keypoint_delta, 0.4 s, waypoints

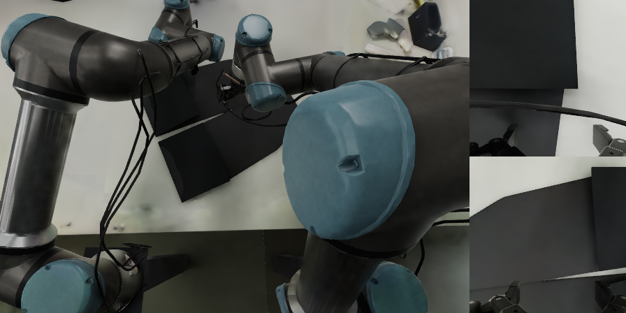R 26 753 447, -8 100 5, -94 -6 -33, 88. L -167 916 704, 0 100 0, -42 0 91, 88. Camera 948, 2 95 32, 100 -2 0

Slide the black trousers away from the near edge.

R407613439513495496518505481 L500500500
